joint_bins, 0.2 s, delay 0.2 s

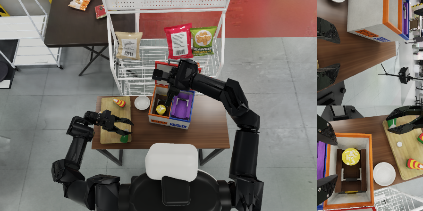R joints -109 -12 114 -72 -71 56 48, 500 -4 212, -11 26 -96, 96 -22 -17, 65. L joints -22 47 -29 -73 18 -14 -85, 377 203 97, -16 -85 -50, -98 18 0, 47. Camera 9 43 1347, 38 0 -93, -3 -100 -1

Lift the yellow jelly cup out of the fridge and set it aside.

132 129 130 134 130 124 135 178 128 128 128 128 128 128 128 124
